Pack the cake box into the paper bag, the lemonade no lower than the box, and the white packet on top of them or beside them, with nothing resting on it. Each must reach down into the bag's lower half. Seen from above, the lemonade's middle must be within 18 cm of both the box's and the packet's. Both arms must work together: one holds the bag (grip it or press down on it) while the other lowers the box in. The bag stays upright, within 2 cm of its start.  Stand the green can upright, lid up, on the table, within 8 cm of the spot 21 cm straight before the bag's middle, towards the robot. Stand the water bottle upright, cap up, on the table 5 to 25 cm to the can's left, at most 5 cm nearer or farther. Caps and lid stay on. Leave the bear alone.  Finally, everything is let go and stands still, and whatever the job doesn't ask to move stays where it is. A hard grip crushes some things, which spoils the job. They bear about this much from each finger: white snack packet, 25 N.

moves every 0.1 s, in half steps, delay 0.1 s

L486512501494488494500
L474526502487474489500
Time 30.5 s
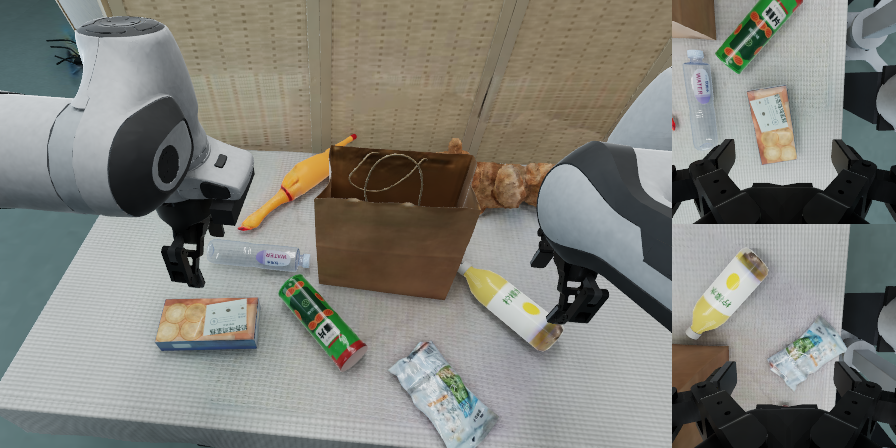C550 R578626324499600497492497400085e569538209 L455625334501600496490496401085e444538220

L462538503481462483500
L458548503476456480500
R470502504500500500460 L462548505476458480500
R440504506502498500460 L469544508477462484500
R413506510502498500460 L475536510479464485500
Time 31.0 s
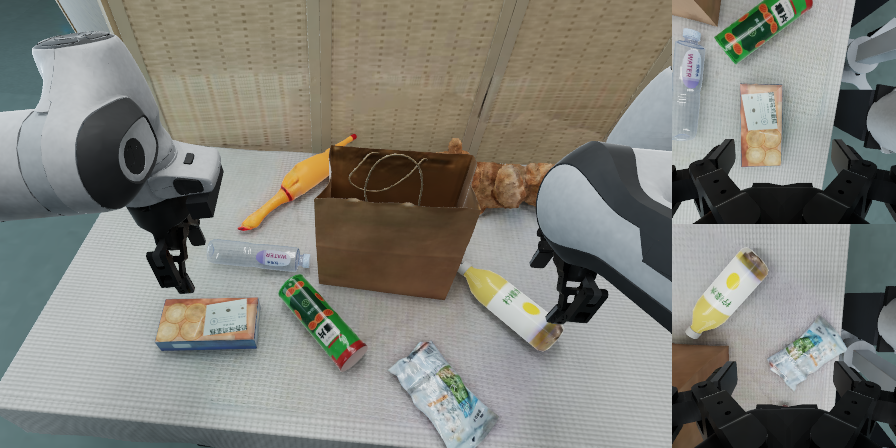C550 R577626324499600497493497400076e569538209 L449631334512599489509488401085e444536225

R422506510502500500460 L485524511483474489500
R420508510502500500460 L485522509485474489500
R419510510502502500460 L482522507485472487500
R409512513502502502467 L478526506483470485500
R427512511500502502483 L480522505485476489500
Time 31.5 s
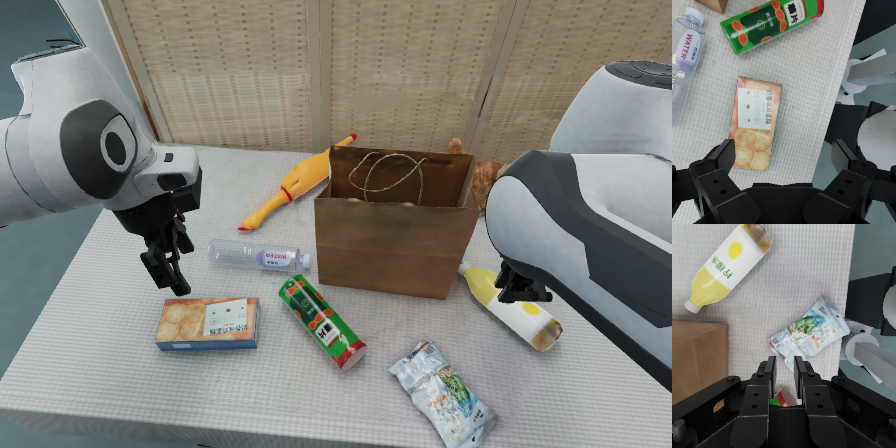C550 R563626325500600499496498400011e569538209 L445636335521596484523479405085e444533232

R423514514500502500495 L480524505483474489500
R417514516 L480524507483472487500
R403514519500502502500 L478526508481470485500
R421514518 L482522505483476489500
R419514518 L480522505483476489500
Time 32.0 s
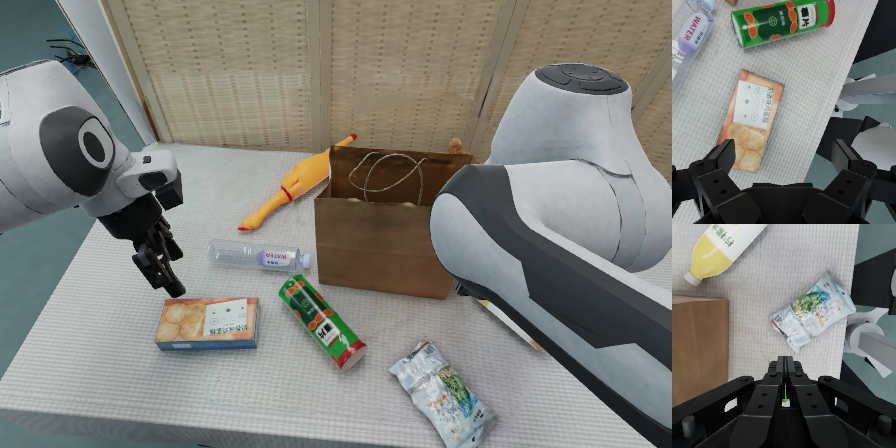C550 R548627326500600500497500400001e569537211 L440640335530594482535472411085e443532239

R415514518498502502499 L480522505481474487500
R403514519 L478524504481470485500
R421512516 L482520503483476487500
R417514516498502502499 L480522503483476487500
R413514518500500502499 L480524505481474487500
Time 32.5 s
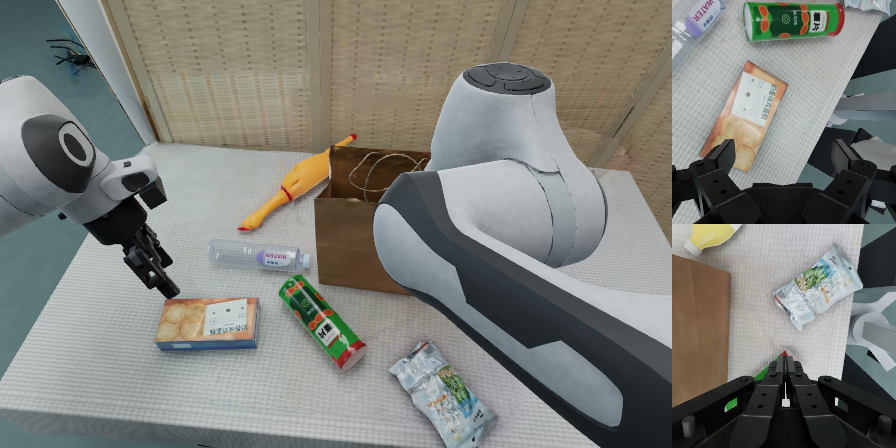C550 R533628328500600501498501400001e568535216 L436644336539590480545463419085e442531247

R401514519 L478526506481470485500
R419514514 L482520505483476487500
R415514514 L480522505483476487500
R411514514 L480524505483474487500
R399514517498502502499 L478526506481472485500
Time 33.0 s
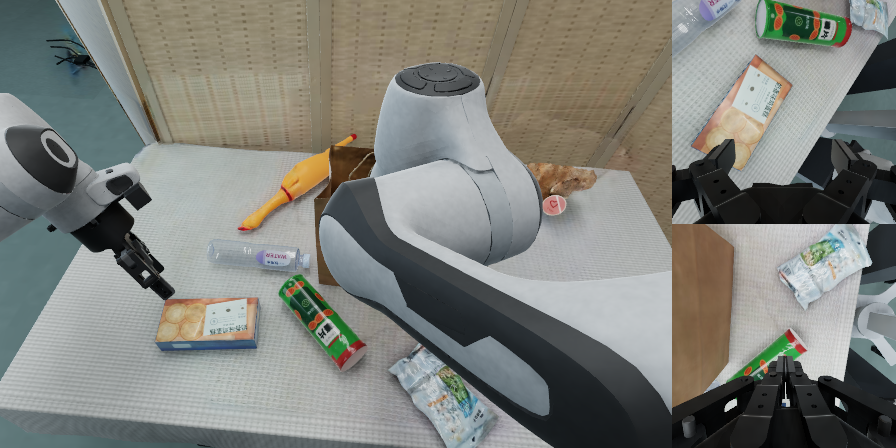C550 R521629330501600503499503400001e567534222 L432648336546586480553455428085e441531253

R417514514 L482522503483476487500
R413518514 L482524505483476487500
R411520516498502502499 L482524507483474485500
R403522519500500502499 L480526507481472485500
R421520516 L482522505483478487500
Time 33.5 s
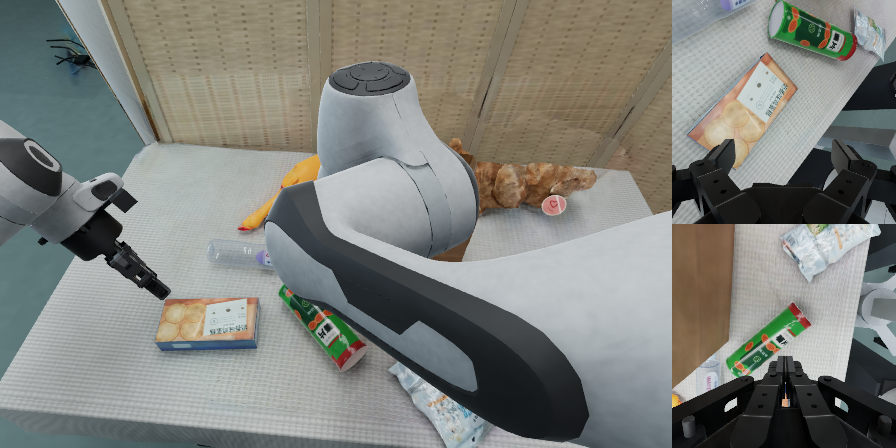C550 R506630331499600503500503400001e564532230 L429652337555582482559447440085e439531260

R425532517 L480524505483476487500
R425544521 L480526507483474485500
R420556524502500498499 L478530508481470483500
R433548521 L482524505485476487500
R439560520 L482526505483476487500
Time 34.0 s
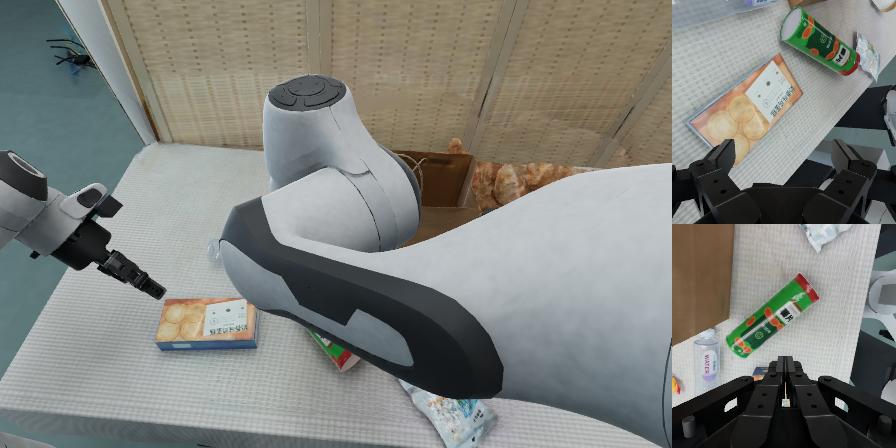C550 R492635333499600504501504400001e561531241 L425656337562577485563439452085e437532268

R445570522 L484528505483474485500
R446582524500500498499 L482530507483472483500
R455570519 L484524505485478487500
R457576517 L484528505485476487500
R459582519500500500499 L484528507483474485500
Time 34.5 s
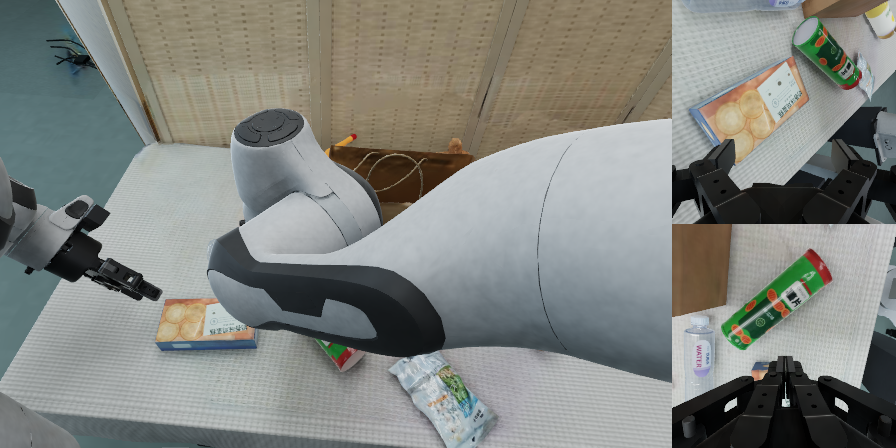C550 R484646335500600505503505400001e558533254 L422661337569572489565432466085e434534275

R457590521 L484532507483472483500
R463574515 L486526505485478487500
R461580513500500502499 L484530505485476487500
R461582517 L486530507483474485500
R461588519 L486532507483472483500
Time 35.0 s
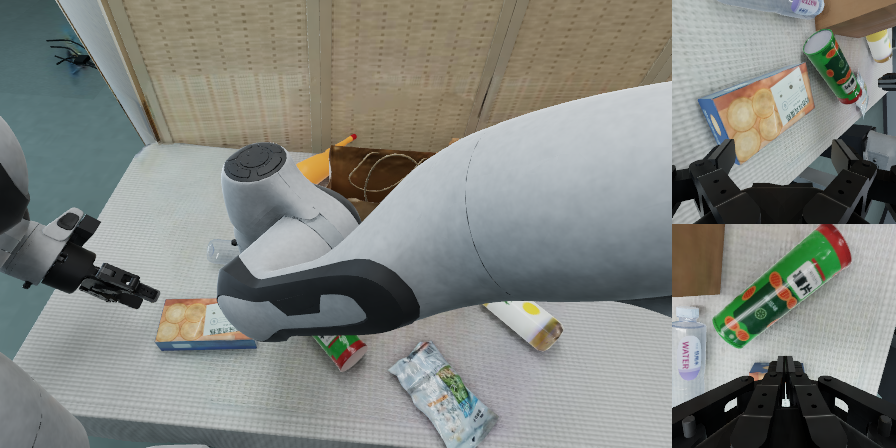C550 R479659338500600506504506400001e556536268 L420666338574567494565426479085e431537282

R465576515500500502499 L488528505485478485500
R467572514 L488526505487480487500
R471562514 L488522507487482489500
R473554516 L491518509489482489500
R477548514502500500499 L492516507489484489500
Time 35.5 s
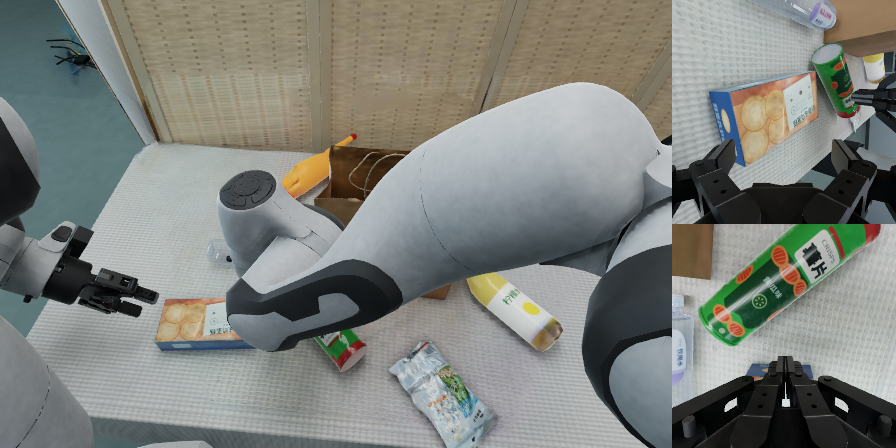C550 R475671339500600506505506400001e553541279 L418670338578562499562422492085e429540287

R479542512 L492514507491486491500
R481536509 L492512507491488491500
R483532509 L494510506491488491500
R485530509 L494508506493488490500
R485530509 L494508504493488492500
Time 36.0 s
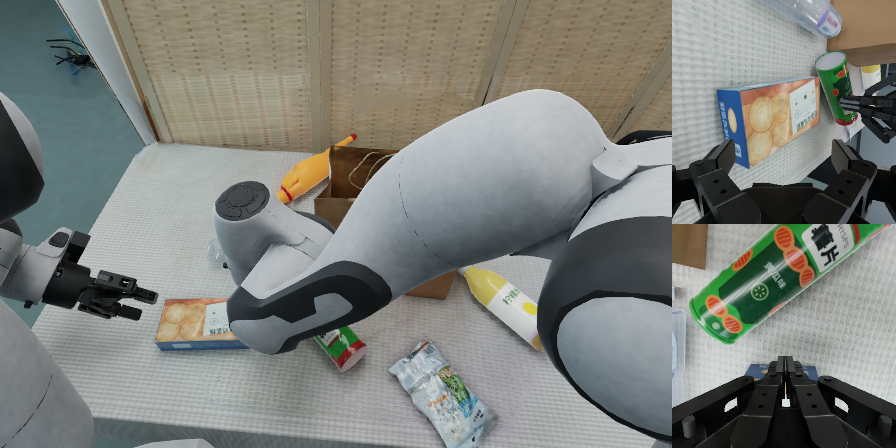C550 R473677340500600506506506400001e550544283 L417673338580560502560420498085e427542290

R485530509 L494508504493490492500
R487526509 L496506504493492492500
R488522507 L496504504493492492500
R490518507 L496504506496494494500
R492514507 L496504506496494494500
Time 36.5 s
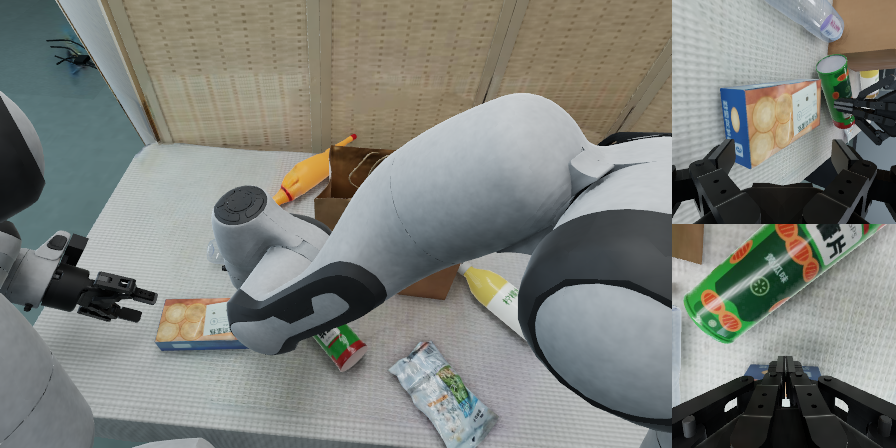C550 R472679341500600506506506400001e549546285 L417673338581559503559419500085e426543291

R492512507 L498502506496494494500
R492512507 L498504504496496494500
R492512505 L498504502
R494510502
R496506502
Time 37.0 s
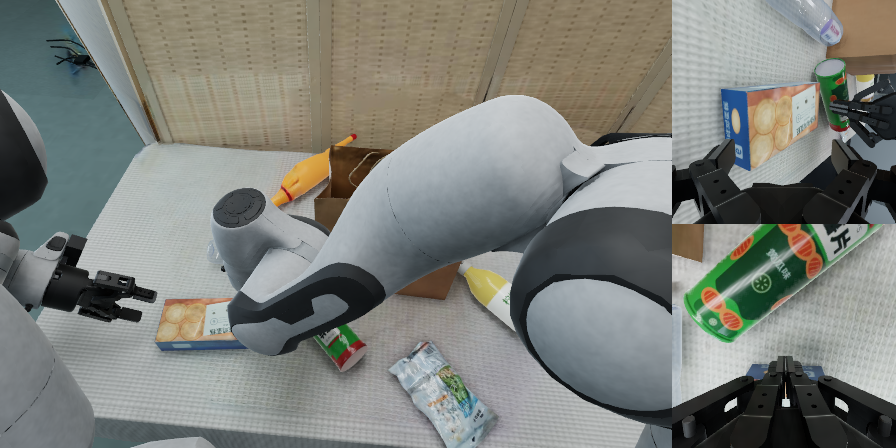C550 R471680341500600506505506400001e549547286 L417674339582557504557418503085e426544293

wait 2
R502496500 L502496500
R502496498 L502496500
R502496498
R502496498
R502496498
R502496498
R504496498
R502514498 L510516499
R502530498502498500499 L518536499
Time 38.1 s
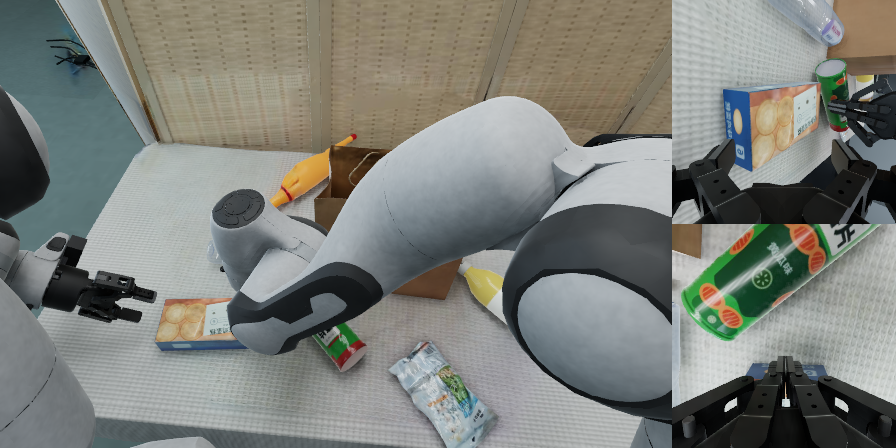C550 R470681342500600506505506400001e548548287 L416674339582557504557418504085e425544294

R498538498 L526554498
R494542494 L528570494
R492536495 L524570492502502504500
R490526497 L527556492
R490516501 L529538492504504504500
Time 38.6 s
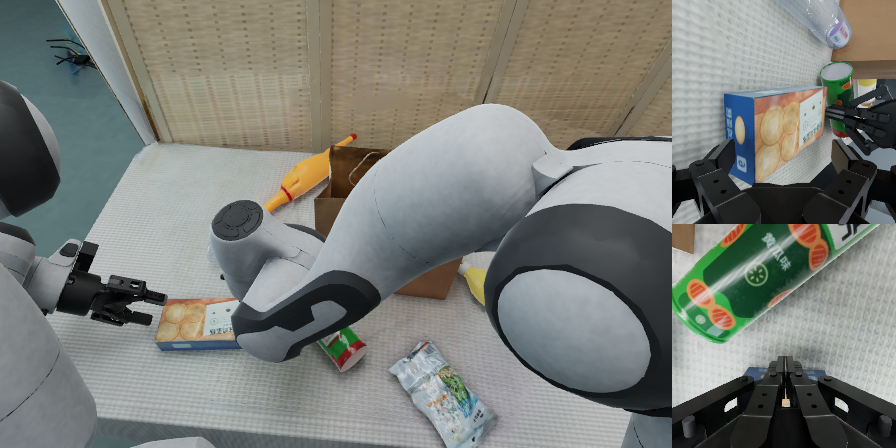C550 R470685341500600508506508400001e546549289 L420680340583556505556417506085e425546297

R490510505 L530524494504504504500
R490508505 L524518494504504504500
R492508507 L522516494504504504500
R494510504 L522516492504502506500
R496510504 L524514492504502506500
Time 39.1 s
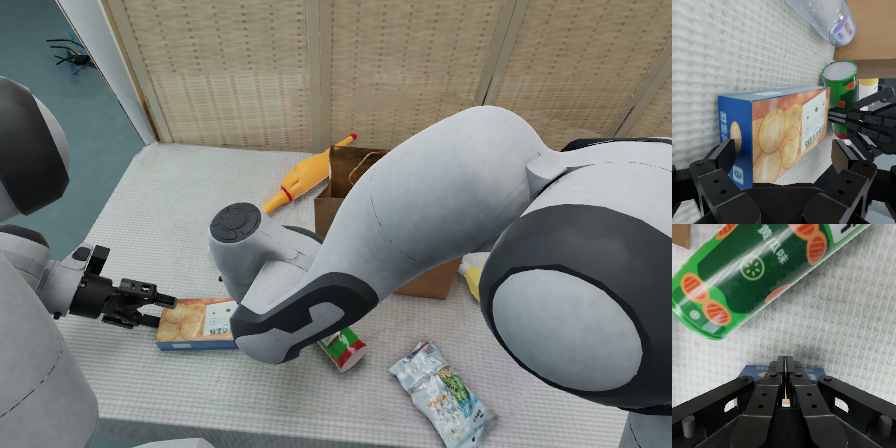C550 R469686341500600508506508400001e546550289 L424682340583556504555417506085e426547298

R496510504 L525514492504502506500
R496510504 L527510492506504504500
R496508504 L524508492506504504500
R496504502 L520506493506504504500
R496500500 L518506493506502504500
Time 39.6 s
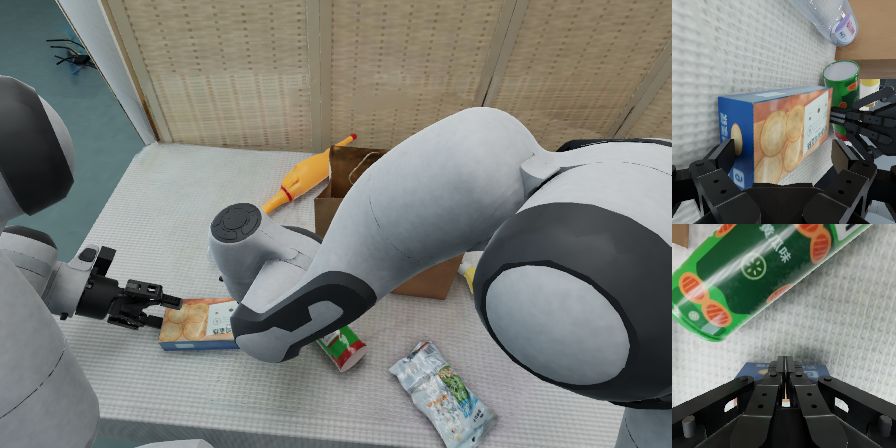C550 R469687342500600507506507400001e546550290 L426683340583556504556417506085e426547298

R496498500 L516506493506502504500
R496498498 L516506493506502506500
R498498498 L516506493506504506500
L516504493504504504500
L514502493
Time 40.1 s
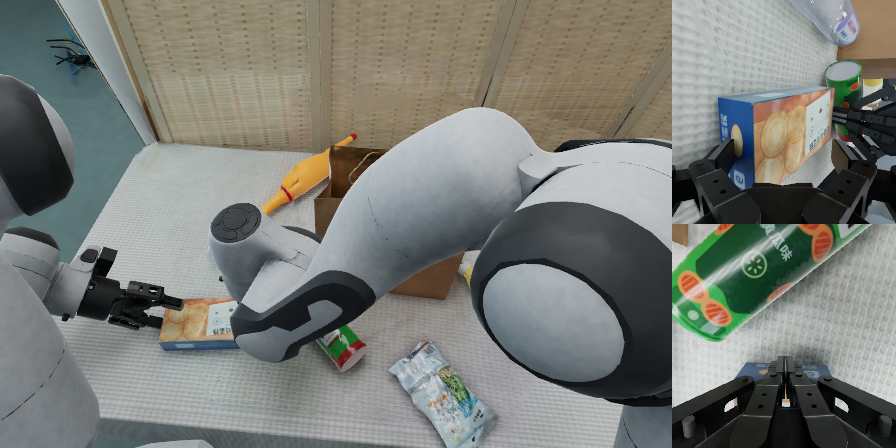C550 R469687342500600507506507400001e545551290 L426684340582557505557418505085e427547298

L510500495
R498498498 L508500495
R496496498 L506500498
R496496498 L506500500
R496496498 L504500500
R496498498 L504500500
R496498498 L504498500
R496498498 L504498500
R496498498 L504498500
R496498498 L504498500
R498498498 L504498500
R498498498 L504498500
R498498498 L504498500
R498498498 L504490498
R498498498 L504480498
R498498498 L504464496
R498498498 L504450494
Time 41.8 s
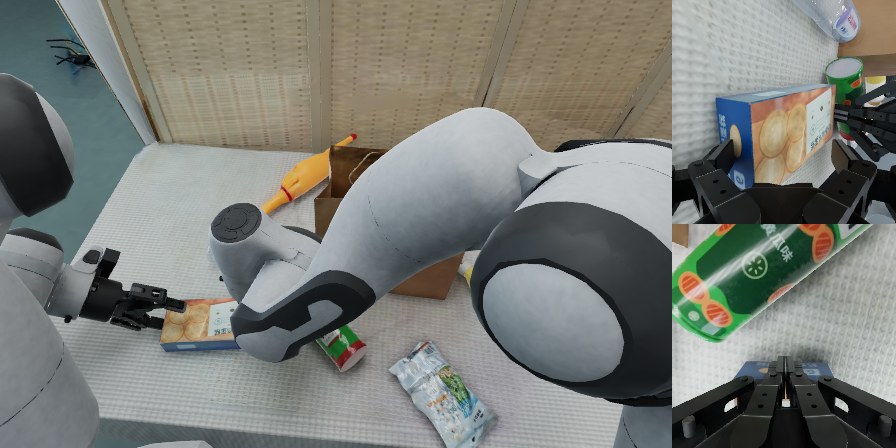C550 R469687342500600507506507400001e545551290 L427684339581558505558419503085e427545297

L505434490
R496500498 L505422484
R496500496 L509412483
R496502496 L511408485
R496504496 L519410487494500496500
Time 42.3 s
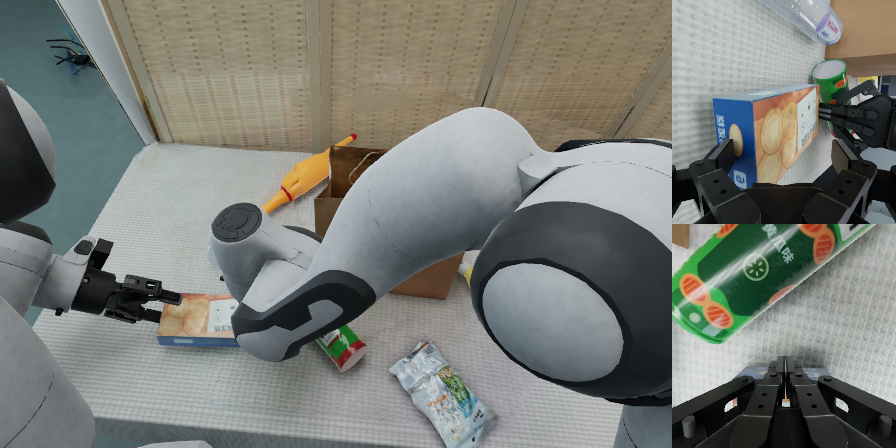C550 R469688342500600507505507400001e545551290 L427675340581558506558419501085e429541290

R494506496 L523414486494500498500
R494508496 L527422486494500498500
R494510496 L529428486494500500500
R498514500 L527434486494500502500
R504516504 L523438486492500503500
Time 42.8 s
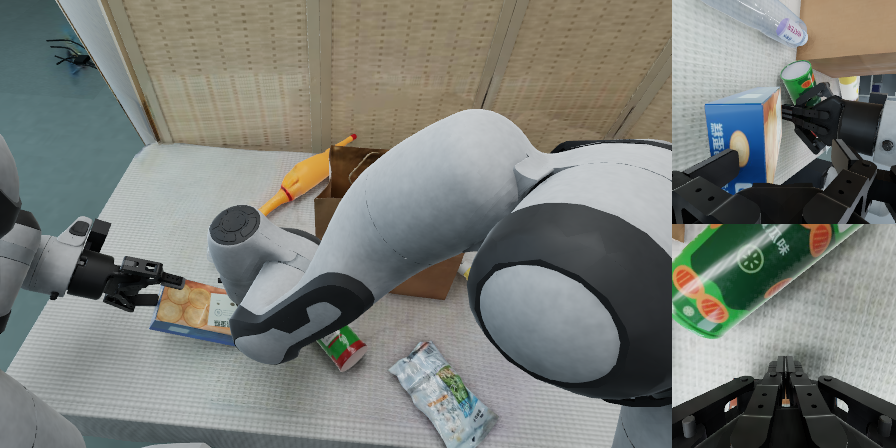C550 R468688341499600507506507400001e545551291 L434660340583556506556417501085e433535276

R506516506 L525442488492500505500
R507516508 L527446490492500505500
R507516508 L527452492494500506500
R507514510 L525458492494498506500
R507512510 L515470491494498506500
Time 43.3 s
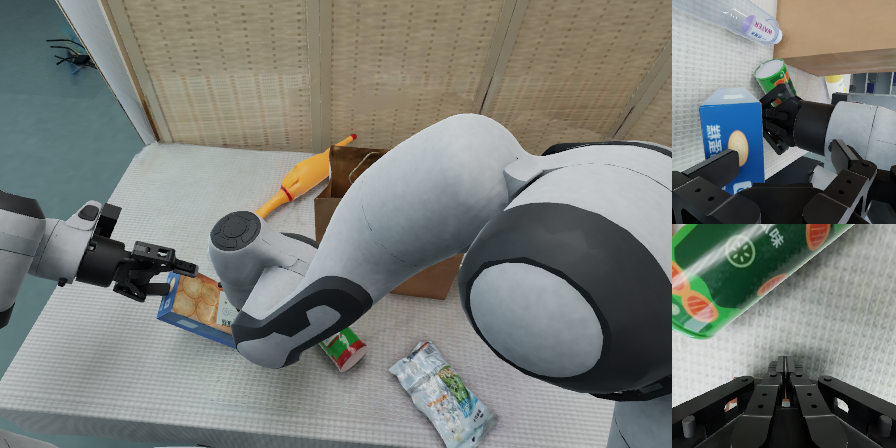C550 R468690340499600507506507400001e544552291 L442651340583555505555416501085e436532266

R509510509 L510478493494498506500
R509512509 L502484496495496508500
R511514509 L498488498495496508500
R511516509 L492492501495496508500
R513516509 L492494503495494508500
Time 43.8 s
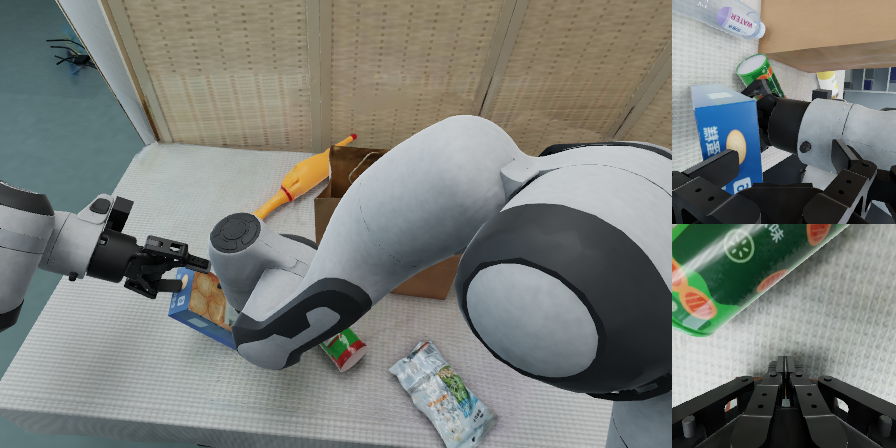C550 R467691340498600507506508400001e544552291 L448647339584554504554416500085e438531260

R513516509 L492496503497494508500
R513516509 L492496505497494508500
R513518509 L492496505497494508500
R513516509 L488496507497492508500
R513516509 L484500507497492508500
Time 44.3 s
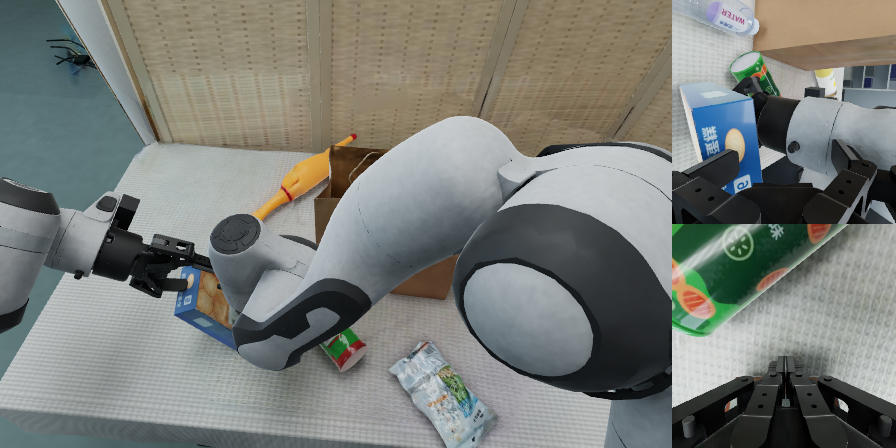C550 R467691340498600508506508400001e543553292 L451646338584554503554416500085e439531258

R515514509 L480500507497492508500
R515514509 L478502508497492508500
R513514507 L478502508497492508500
R510510505 L478502508496492506500
R508506503 L480500507496494506500
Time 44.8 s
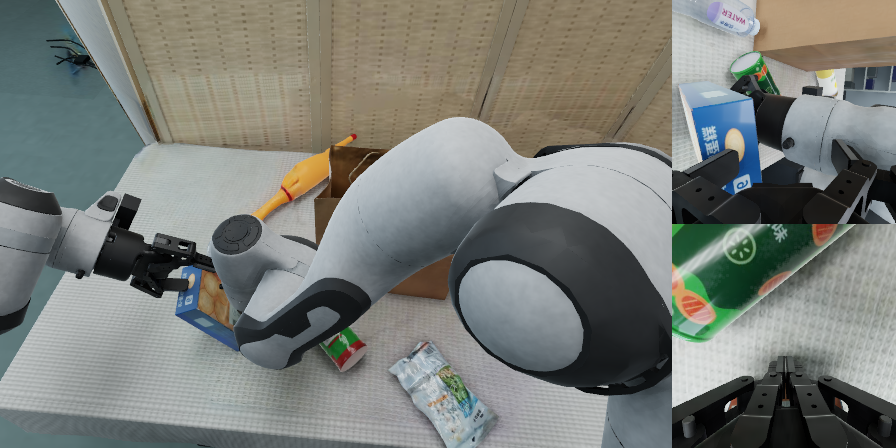C550 R468693341499600507506507400001e543554293 L451646338583555503555417501085e439531256

R506500502 L484500505498496504500
R504496502 L486498503
R504494500 L490498499
R504496500 L492500499
R504496498 L492500497
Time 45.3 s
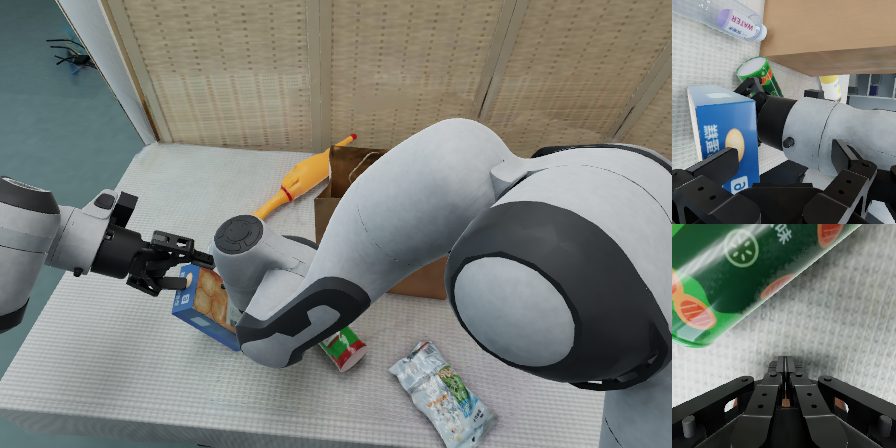C550 R468694342499600507505507400001e543554293 L449646339582557505557418504085e440531256

R504496498 L494500498
R504496498 L496500498
R504496498
R504496498
R504496498
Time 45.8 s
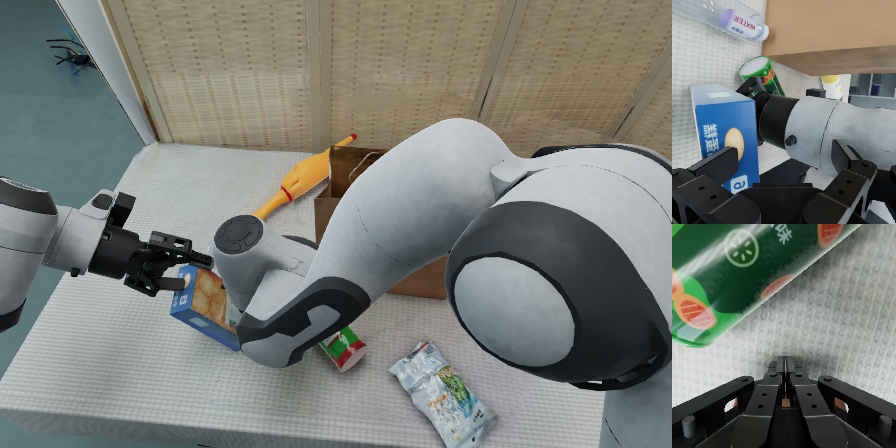C550 R468694342499600507505507400001e543554293 L448646339582558505558418503085e440531255

R504496498
R514492499
R522490500
R538466495504500500499
R551444490508500499499
R563426483512498499499
R553434482510498499499
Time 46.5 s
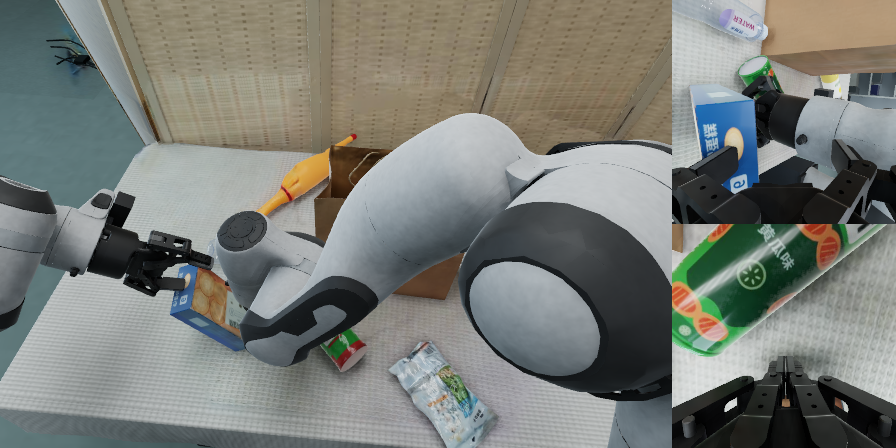C550 R473688342501599510505510401001e546550289 L448645339582557505557418503085e439531255

R553430478510498501499
R550428476510498501499
R554422476510498503499
R543440479508500503499
R541434481503500508499 L506502500500500502500
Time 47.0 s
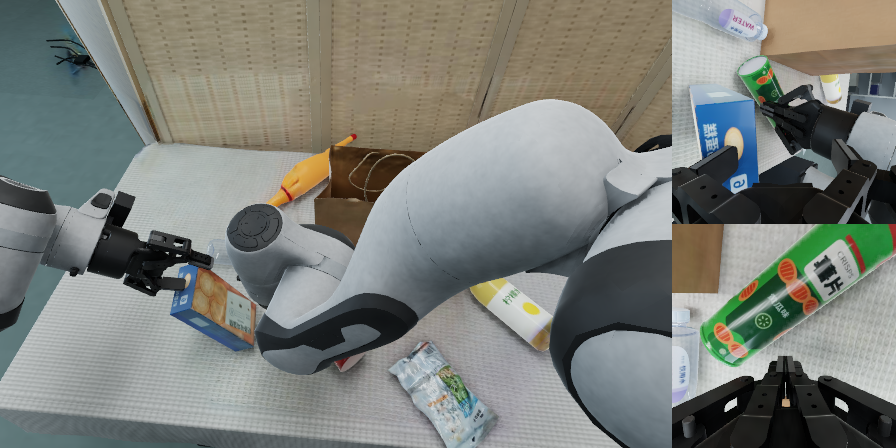C550 R480676341502598518506518402001e551541278 L448645339582557505557418503085e440531255

R539428481499500512499 L512500501498500506500
R541418483495500514499 L518500501499500508500
R535434489497498512499 L518500501501500508500
R535430489499498512499 L524498502501500512500
R535428487497500512499 L530496502503500514500
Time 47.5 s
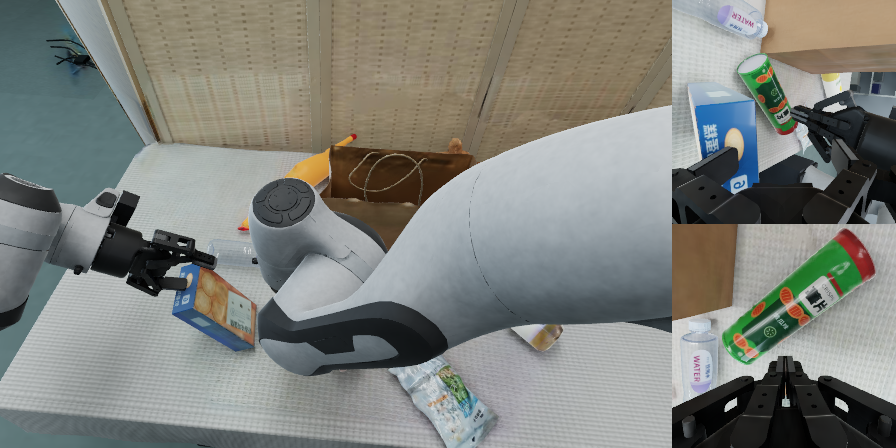C550 R486661340496598517503518402001e557534262 L450646339581558503558419505085e440531255

R535418485495500512499 L538494501503500518500
R529434490497500510499 L536494499503498514500
R531428492499500510499 L540494497505498516500
R531426492497500512499 L544496495505498516500
R533418492495500514499 L548498495505496518500
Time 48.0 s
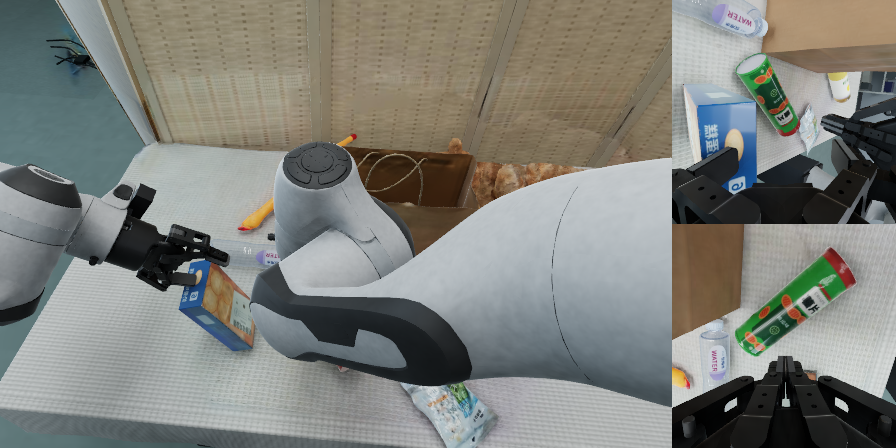C550 R491648338491598515500515401001e561531248 L455645340577564502564423505085e442531252

R527436492497498512499 L540498495505496514500
R528432494499498512499 L540498495505496514500
R529430492497498514499 L540500495505496514500
R536422493495500516499 L544502497505496514500
R528438494495498514499 L536502495505496512500
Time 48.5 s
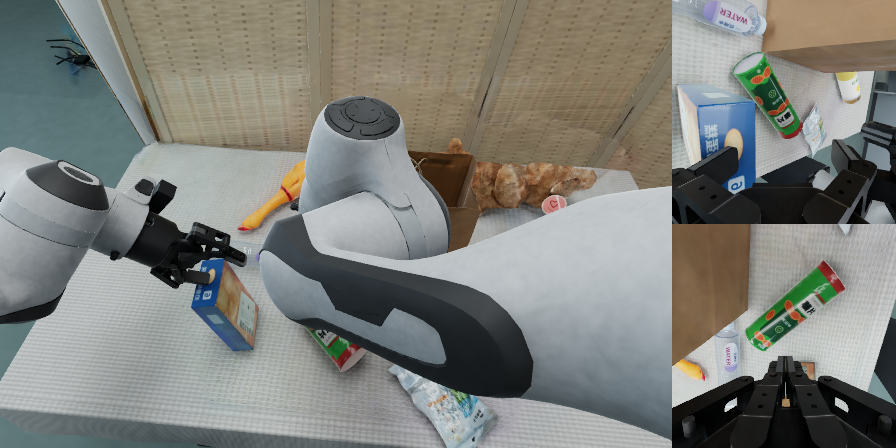C550 R496635339486598513498513401001e565531238 L460645340572569501569428504085e444531247

R536442501497498516499 L534502496505496512500
R545448509495498518499 L532504496505494510500
R555448516495498518499 L532504498505494510500
R543462513495498516499 L528504496507494508500
R547470519497498516540 L524504496507496508500
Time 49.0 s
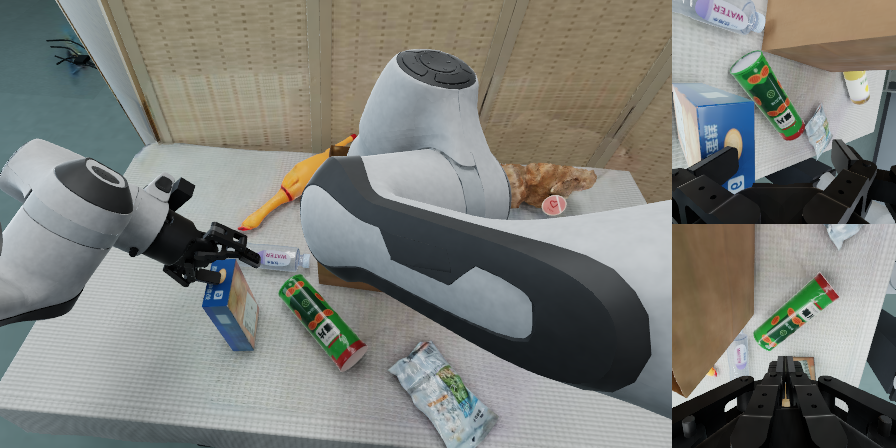C550 R506625341480597511495511401001e570532231 L465645340568573500573432505085e445531245

R554478522495498516540 L522504496506494506500
R566482529495498518540 L522504496506494506500
R554488526497498516530 L518502497506494506500
R558488530497498516517 L516502497506494504500
R558490530497498518505 L514500497506494502500
